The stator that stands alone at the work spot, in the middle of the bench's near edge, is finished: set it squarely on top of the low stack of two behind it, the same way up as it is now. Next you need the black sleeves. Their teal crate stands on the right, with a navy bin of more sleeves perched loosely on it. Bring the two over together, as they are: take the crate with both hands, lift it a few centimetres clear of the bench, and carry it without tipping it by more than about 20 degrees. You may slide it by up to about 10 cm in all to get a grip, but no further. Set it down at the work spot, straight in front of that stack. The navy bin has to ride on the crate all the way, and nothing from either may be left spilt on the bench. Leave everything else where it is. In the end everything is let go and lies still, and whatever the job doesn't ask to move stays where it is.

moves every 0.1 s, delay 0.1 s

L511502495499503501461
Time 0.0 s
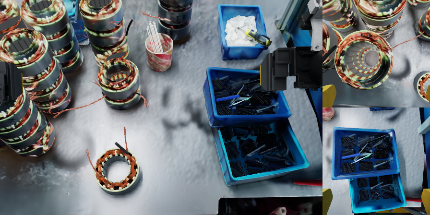C560 R560603324499586551600501500094 L421605319497588548600501506094

L522505490497506502461
L533507484496511503481
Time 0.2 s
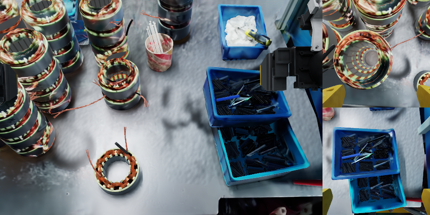C560 R560603324499586551600501500094 L423606319497588547600501504065

L536506480496513504500
L529505483497510504500
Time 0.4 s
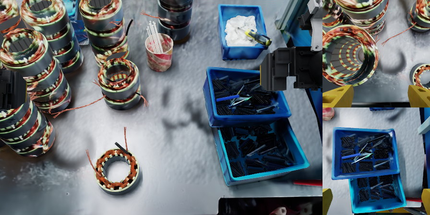C560 R560603324499586551600501500094 L429608316501590544600502495056

L527508484496512504500
L529511483494514505500
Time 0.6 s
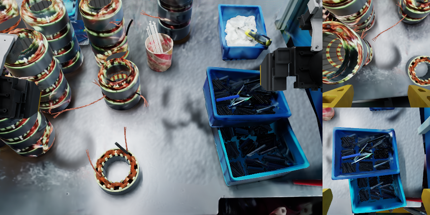C560 R560603324499586551600501500094 L435609314502591542599503487056

L521508486495510504500
L521508487496512504500
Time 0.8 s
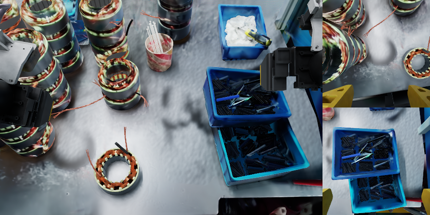C560 R560603324499586551600501500094 L440611311504593537598504479056

L523511486496514505500
L529515483494518506500
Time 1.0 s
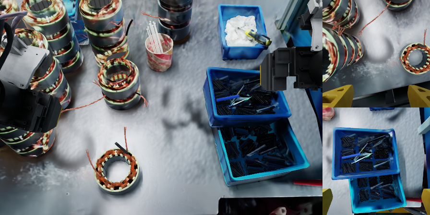C560 R560603324499586551600501500094 L444613310505594535596505472056

L528516483493519506500
L527517484493520506500
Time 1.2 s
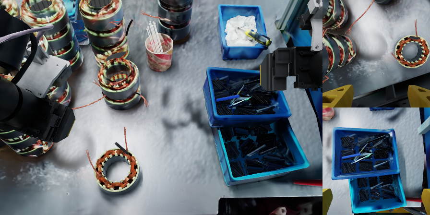C560 R560603324499586551600501500094 L449615307507595530592506462055

L526520486493520506500
L526523487492521507500
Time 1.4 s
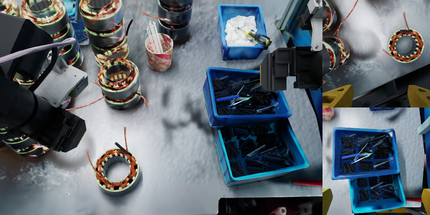C560 R560603324499586551600501500094 L454618304508596525587506451055

L526525487491521507500
L526527488492522507500
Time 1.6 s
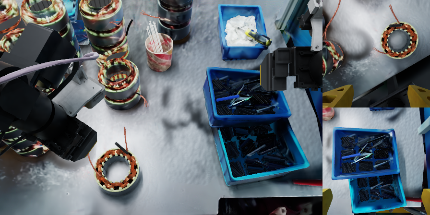C560 R560603324499586551600501500094 L459622302507598519581506441055

L525528488492522506500
L525531490493521506500
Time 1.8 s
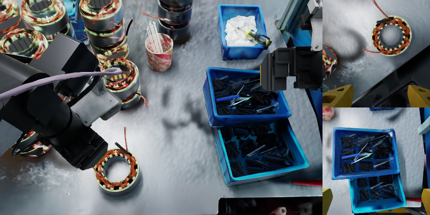C560 R560603324499586551600501500094 L463626299506599513573505432055

L525533490493521505500
L518525493495515504500
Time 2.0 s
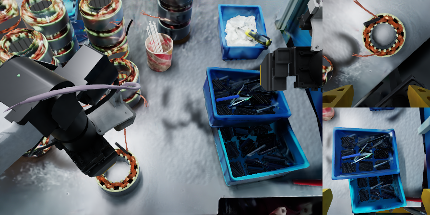C560 R560603324499586551600501500094 L467631298504600508564504424055

L515525493495513503500
L514526494496512502500
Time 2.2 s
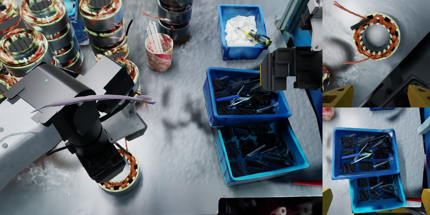C560 R560603324499586551600501500094 L470636297502600505558503418055

L514528494495512503500
L512525494496511502500
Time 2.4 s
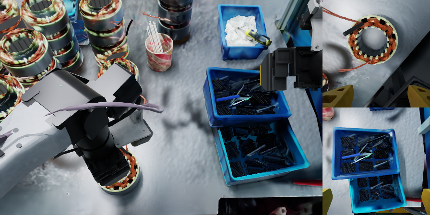C560 R560603324499586551600501500094 L472640296501600503553502415055

L509521495497508501500
L506517496498506500500
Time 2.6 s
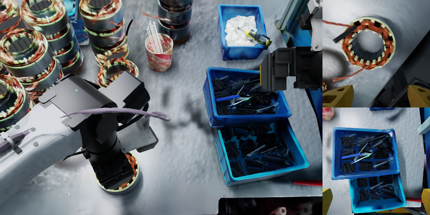C560 R560603324499586551600501500094 L474644296499600501549501413055

L505514497498504500500
L505512497498503500500
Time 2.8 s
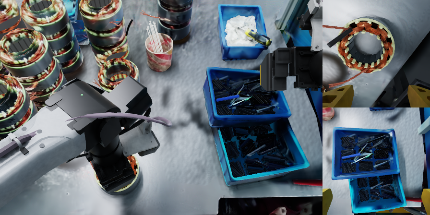C560 R560603324499586551600501500094 L474647295499600501547501412055

L505511497498503500500
L505511498498503500500
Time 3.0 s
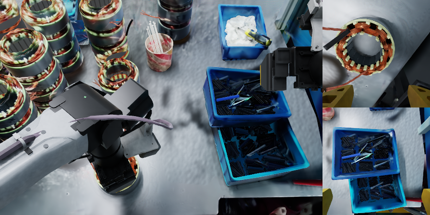C560 R560603324499586551600501500094 L474648295499600500546501411055

L505511498498502499500
L505511497
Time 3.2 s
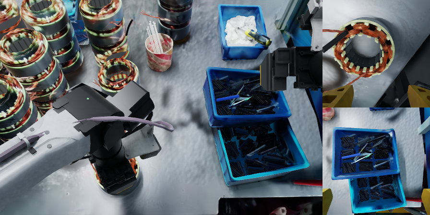C560 R560603324499586551600501500094 L474650295498600500545501411055

L504508497
L504505497
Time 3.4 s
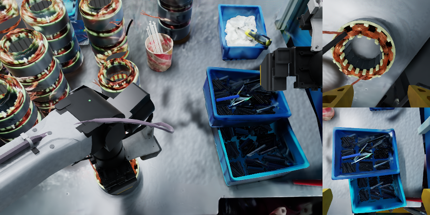C560 R560603324499586551600501500094 L474651295498600500545501411055

L505503498
L505503498
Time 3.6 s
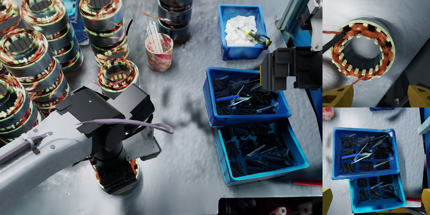C560 R560603324499586551600501500094 L474652295498600500545501411055

L505502498
L504502497
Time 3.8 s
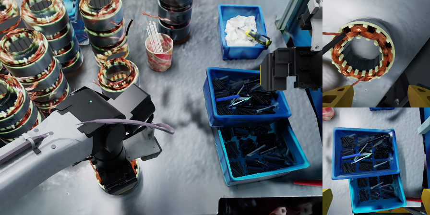C560 R560603324499586551600501500094 L475652295499600500545500411055

L502501498
hold
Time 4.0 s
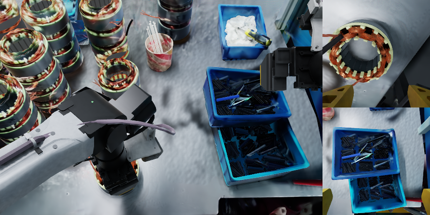C560 R560603324499586551600501500094 L475652294499600499544499410055

hold
hold
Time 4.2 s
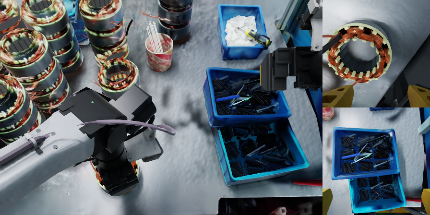C560 R560603324499586551600501500094 L475652294500600498544499410055

hold
L501510498501501501500
L502521496
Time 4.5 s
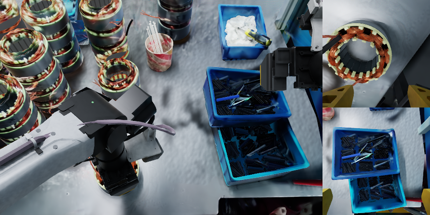C560 R560603324499586551600501500094 L476653294500600499544499410055

L501532494
L498536495
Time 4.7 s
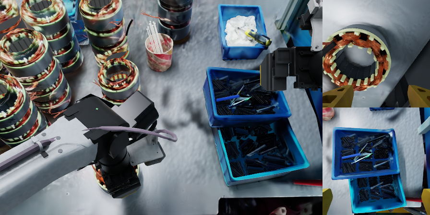C560 R560603324499586551600501500094 L477657294501600500542499409055

L497532496
L497527498
